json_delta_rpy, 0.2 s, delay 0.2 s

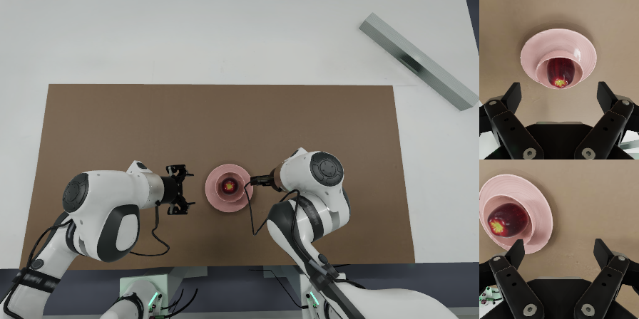R 485 -119 159, -1 19 -98, 4 -98 -19, 87. L 459 136 200, 4 -42 -91, 100 8 1, 88. Camera 444 -6 887, 16 -2 -99, 0 -100 2

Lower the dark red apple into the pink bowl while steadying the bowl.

{"left": {"position": {"x": 0.1, "y": 0.4, "z": 0.3}}}
